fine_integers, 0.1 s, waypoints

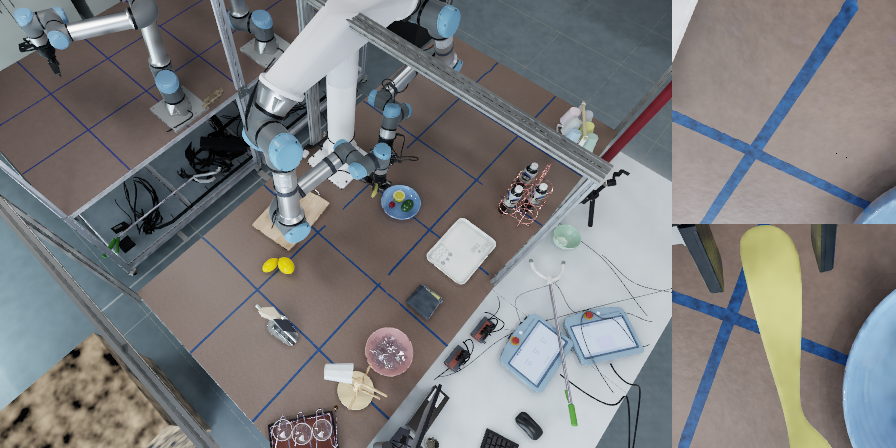R 287 -70 124, 0 0 -100, 95 31 -1, 23. L 229 34 124, 24 -43 -87, 87 50 -1, 47. Camera 901 -1022 1939, -31 33 -89, 74 68 0
28743,-6955,12379,-18446,-25408,94,2288,22858,3426,12409,13373,23150,-3625,4661

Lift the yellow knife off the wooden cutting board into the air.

28758,-6893,12424,-18409,-25431,70,37,23081,3377,11895,13286,23190,-3640,438
